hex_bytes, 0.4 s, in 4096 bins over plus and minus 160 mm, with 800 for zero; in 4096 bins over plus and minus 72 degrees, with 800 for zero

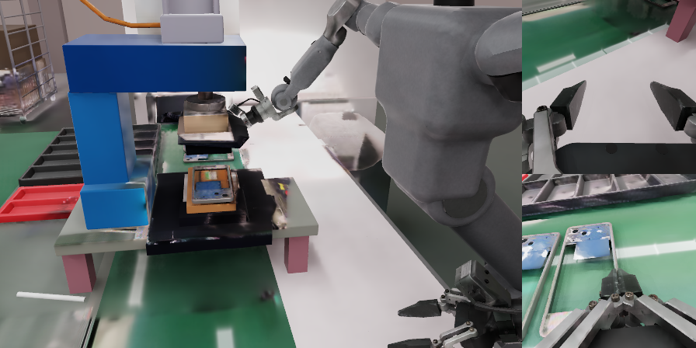R -168 501 1452, -85 51 -14, -16 1 99, 4. L 195 439 462, -79 47 39, 45 1 89, 73. Camera 514, 0 40 92, 100 0 0

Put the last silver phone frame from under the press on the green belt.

7F57FA8057FC8067FFC158008008008008008002AC
